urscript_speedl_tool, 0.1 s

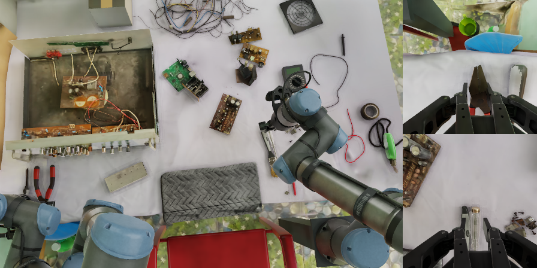R 248 1186 259, -13 99 -3, 96 13 23, 31. L -539 1193 -16, 0 100 0, -100 0 -6, 31. Camera 1222, 0 98 20, 100 0 0

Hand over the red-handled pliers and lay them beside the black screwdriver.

speedl(in_tool([-0.001, 0.007, 0.011, 0.24, 0.01, 0.00]), a=5) # right
rq_move(171) # right
speedl(in_tool([0.000, -0.006, 0.013, 0.00, 0.00, 0.00]), a=5) # left
rq_move(254) # left
